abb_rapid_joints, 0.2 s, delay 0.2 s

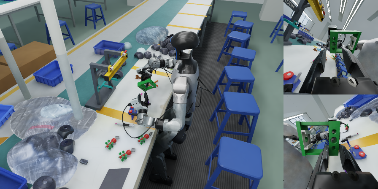R joints -39 -42 31 -11 70 41 45, 223 28 167, -12 98 -16, 85 2 -52, 22. L joints 1 38 -1 -5 -66 21 -73, 216 88 158, 25 -89 38, -85 -1 53, 37. Camera -34 966 893, 22 -75 -63, -96 -28 0
T_ROB_R: MoveAbsJ [-39.4,-41.8,30.5,-11.1,69.5,41.4,45.1], vmax, fine, tool0;
T_ROB_R: g_MoveTo 22.4;
T_ROB_L: MoveAbsJ [0.9,37.6,-0.7,-4.9,-65.8,21.0,-73.0], vmax, fine, tool0;
T_ROB_L: g_MoveTo 37.2;

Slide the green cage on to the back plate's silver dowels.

T_ROB_R: g_MoveTo 0.0;
T_ROB_L: MoveAbsJ [1.2,38.2,0.0,-5.0,-65.9,21.1,-73.2], vmax, fine, tool0;
T_ROB_L: g_MoveTo 37.5;
